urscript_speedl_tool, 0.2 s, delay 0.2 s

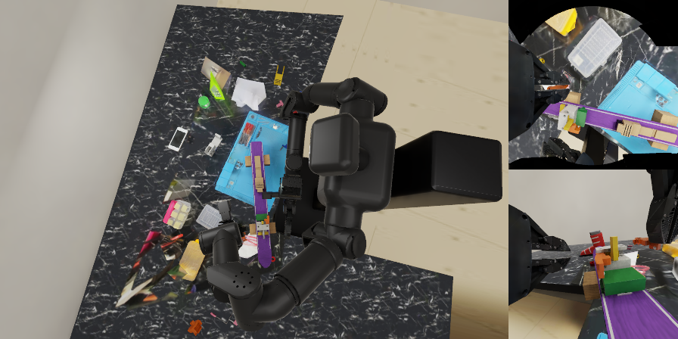R 149 1173 -78, -6 30 -95, 11 95 29, 17. L -64 1149 -54, 14 99 2, 95 -14 27, 11. Camera 1259, 0 98 19, 100 0 0

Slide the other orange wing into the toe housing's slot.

speedl(in_tool([0.000, 0.000, 0.000, 0.00, 0.00, 0.00]), a=5) # right
rq_move(214) # right
speedl(in_tool([0.069, 0.081, -0.002, -0.22, 0.04, 0.28]), a=5) # left
rq_move(245) # left
